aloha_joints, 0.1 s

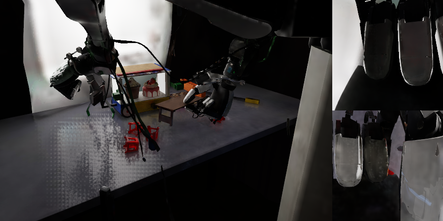R joints -30 -73 35 -37 -54 152, 329 23 88, 86 45 -22, 20 10 97, 4, tips 41 85 64, 42 55 69, 27 74 5, 41 73 -7, 56 69 -19. L joints 35 -52 64 -89 -48 88, 538 269 129, 57 -74 -37, 79 61 1, 64, tips 31 -118 76, 36 -29 80, 19 -74 13, 33 -75 -3, 47 -74 -14. Camera -288 583 412, 73 -56 -38, -61 -79 0
[0.615, -0.911, 1.117, -1.550, -0.831, 1.532, 0.68, 0.031, -0.118, 0.076, 0.036, -0.029, 0.080, 0.019, -0.074, 0.013, 0.033, -0.075, -0.003, 0.047, -0.074, -0.014, -0.517, -1.271, 0.616, -0.637, -0.950, 2.660, 0.04, 0.041, 0.085, 0.064, 0.042, 0.055, 0.069, 0.027, 0.074, 0.005, 0.041, 0.073, -0.007, 0.056, 0.069, -0.019]

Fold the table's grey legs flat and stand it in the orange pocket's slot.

[0.615, -0.911, 1.117, -1.550, -0.831, 1.532, 0.73, 0.031, -0.117, 0.076, 0.036, -0.030, 0.080, 0.019, -0.074, 0.013, 0.033, -0.075, -0.003, 0.047, -0.074, -0.014, -0.474, -1.203, 0.592, -0.491, -0.890, 2.677, 0.00, 0.041, 0.085, 0.064, 0.042, 0.055, 0.069, 0.027, 0.074, 0.005, 0.041, 0.073, -0.007, 0.056, 0.069, -0.019]
